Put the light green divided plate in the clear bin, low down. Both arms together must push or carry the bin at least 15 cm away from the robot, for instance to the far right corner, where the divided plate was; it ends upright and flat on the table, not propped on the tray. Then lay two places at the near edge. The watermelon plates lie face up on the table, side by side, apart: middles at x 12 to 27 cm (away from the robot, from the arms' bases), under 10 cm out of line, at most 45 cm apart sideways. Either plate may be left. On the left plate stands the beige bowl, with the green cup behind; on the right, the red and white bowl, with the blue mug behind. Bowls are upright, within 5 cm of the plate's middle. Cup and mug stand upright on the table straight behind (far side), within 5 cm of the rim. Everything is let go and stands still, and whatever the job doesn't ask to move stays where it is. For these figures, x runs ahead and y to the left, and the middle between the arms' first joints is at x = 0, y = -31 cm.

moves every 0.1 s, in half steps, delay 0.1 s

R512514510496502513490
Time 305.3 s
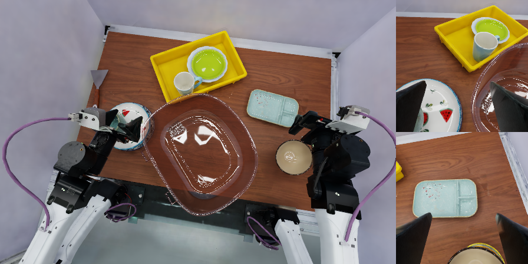C578 R588643289528538588595502469087 L443640294530518594595488472087

R523530519492502525490
R532554526488504540477
R528560528487504548484
R507530523495500537489
R503526524498500539483
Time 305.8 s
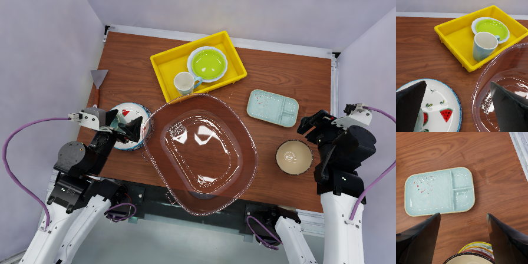C578 R596657290525554580590516461062 L443640294530518594595488472087

R503530524498500541484
R518544524495504549477
R523558519489506552487
R523550517492502554486
R523540517496500553494
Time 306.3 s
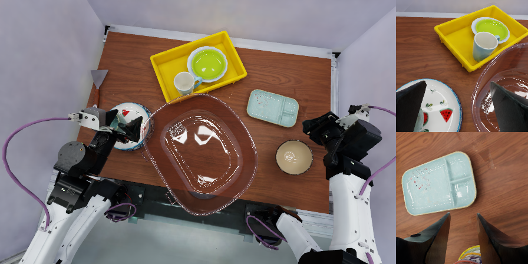C578 R601671291513566574580536453032 L443640294530518594595488472087

R527532516498500553495
R528530514496500555500
R517532518497498551500
R507530519498496545500
R494528517500496538500
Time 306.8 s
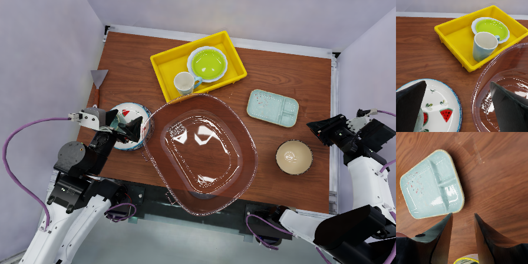C578 R610682292496572569564555446028 L443640294530518594595488472087

R488512516502494528500
R486502518505496518500
R485498520506496511500
R485498522505496507500
R487504522505496507500
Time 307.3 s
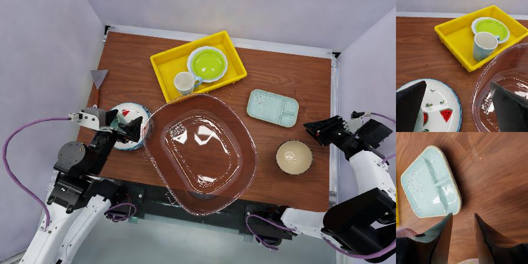C578 R608686293487572568557561445028 L443640294530518594595488472087

R485504524505496505500
R481504525507496503500
R479504525507494503500
R481504521507494503500
R482506515503496504500
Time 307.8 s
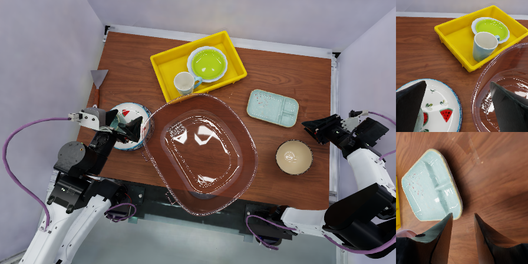C578 R608688296487571569557562446028 L443640294530518594595488472087

R483504511503496504500
R483502509503496504500
R483502507503496504500
R483504507503496504500
R482504505501494504500
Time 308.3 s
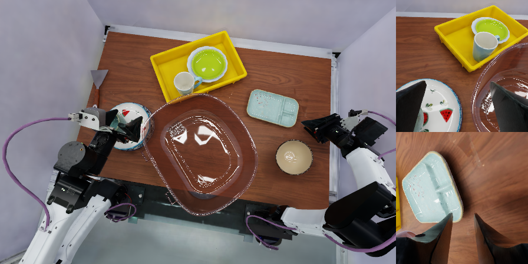C578 R608688296487571569556563446028 L443640294530518594595488472087

R483502507501494504500
R483502507501494504500
R483502507501496504500
R483500507503496504500
R483500507503494504500
R483500507503494504500
R483500507503494504500
R483500507503494504500
R483500507501494504500
R483500507503494504500
R483500507503494504500
R483500507503494504500
R483500507503494504500
R483500507501494504500
R485500506501496504500
R488500504
R492500503
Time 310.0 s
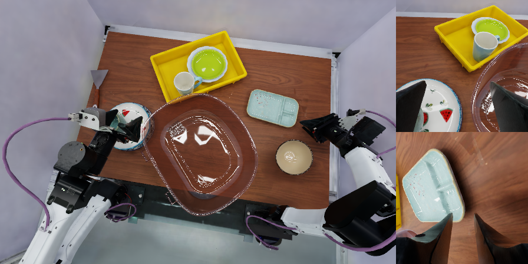C578 R606688297486571569556563447028 L443640294530518594595488472087

R494500503
R494500503
R480508505504498501500
R465518507507496503500
R457530512507496503500
R458530520506498501500
R473524526508500499500
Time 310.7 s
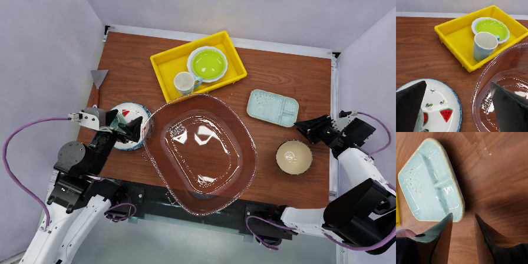C578 R600693297483570569556565448028 L443640294530518594595488472087

R482524527506502497500
R493520521
R499514518
R504508512
R505506505
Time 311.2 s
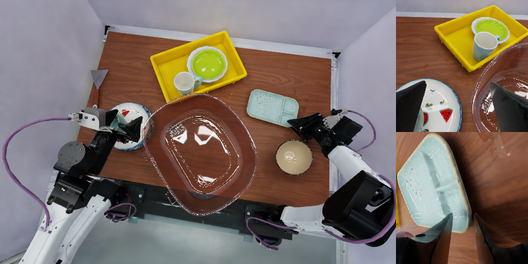C578 R597696300482568571557566451028 L443640294530518594595488472087

R504508501498502498473
R502508502498502498473
R502506500498502498484
R502502502499500496493
R502502502499500496493
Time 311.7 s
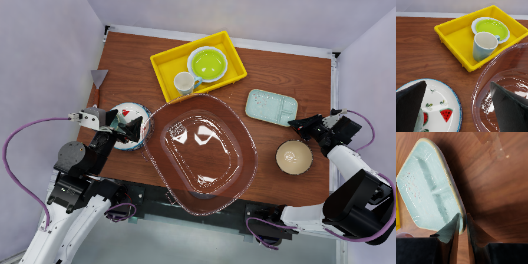C578 R597697300483568571555566450008 L443640294530518594595488472087

R502502502499500496493
R505466509508498499493
R509428519516498502493
R509402519523496505493
R511374521527496506493
R509364519529494508494
R505356521534494509494
